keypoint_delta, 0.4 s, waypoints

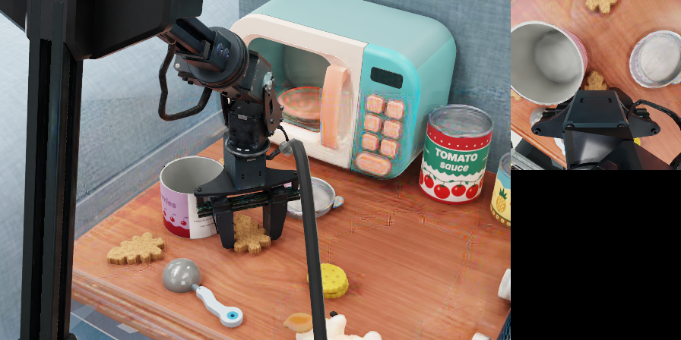R -6 480 598, 0 100 1, 96 0 29, 35. Camera 495, 0 57 82, 100 0 0

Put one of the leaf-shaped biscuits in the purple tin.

R501449494504499500495500497
